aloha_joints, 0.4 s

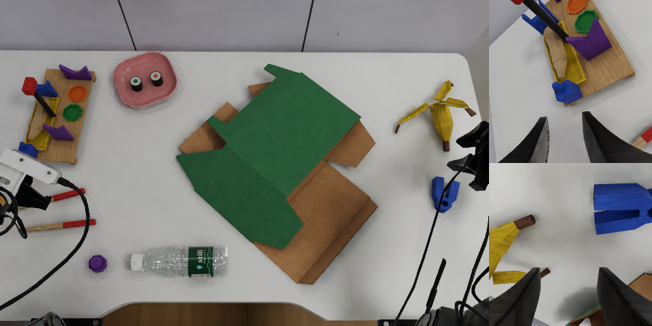R joints -33 108 -67 32 56 65, 340 -422 89, 25 34 -91, -88 47 -7, 48. L joints 29 83 -21 36 -21 18, 307 416 107, 74 16 -65, -25 -83 -50, 30. Camera -5 2 856, 39 -1 -92, 0 -100 1
[0.512, 1.445, -0.360, 0.627, -0.366, 0.311, 0.28, -0.582, 1.881, -1.175, 0.552, 0.973, 1.127, 0.46]

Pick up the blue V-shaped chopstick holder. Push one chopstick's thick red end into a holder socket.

[0.386, 1.280, -0.328, 0.485, 0.041, 0.601, 0.28, -0.551, 1.786, -1.043, 0.431, 0.932, 0.845, 0.45]
